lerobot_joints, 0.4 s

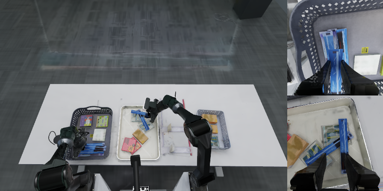R joints 22 117 -80 39 46 -84, 384 -41 74, 9 52 -85, 98 -21 -3, 37. L joints 13 76 -33 -2 51 -73, 176 335 88, -1 2 -100, 100 -8 -1, 19. Camera -84 -18 1031, 54 0 -84, -1 -100 -1
{"right_j1.pos": 22.0, "right_j2.pos": 117.3, "right_j3.pos": -80.1, "right_j4.pos": 39.5, "right_j5.pos": 46.3, "right_j6.pos": -83.5, "right_grip.pos": 38, "left_j1.pos": 12.8, "left_j2.pos": 76.1, "left_j3.pos": -33.0, "left_j4.pos": -1.8, "left_j5.pos": 51.4, "left_j6.pos": -73.2, "left_grip.pos": 20}

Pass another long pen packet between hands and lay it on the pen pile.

{"right_j1.pos": 18.2, "right_j2.pos": 124.2, "right_j3.pos": -84.7, "right_j4.pos": 43.0, "right_j5.pos": 49.4, "right_j6.pos": -92.6, "right_grip.pos": 39, "left_j1.pos": 19.9, "left_j2.pos": 80.0, "left_j3.pos": -27.7, "left_j4.pos": -2.1, "left_j5.pos": 41.9, "left_j6.pos": -71.0, "left_grip.pos": 6}
